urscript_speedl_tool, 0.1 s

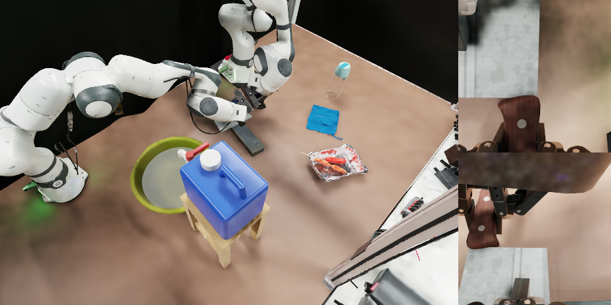R 60 946 864, 39 74 54, 52 30 -80, 1. L 107 949 956, -31 89 35, -50 -46 74, 28. Camera 1004, 0 82 57, 100 0 0

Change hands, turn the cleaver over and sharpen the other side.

speedl(in_tool([0.007, 0.035, -0.011, 0.00, 0.00, 0.00]), a=5) # right
rq_move(255) # right
speedl(in_tool([0.003, -0.042, -0.020, 0.00, 0.00, 0.00]), a=5) # left
rq_move(255) # left
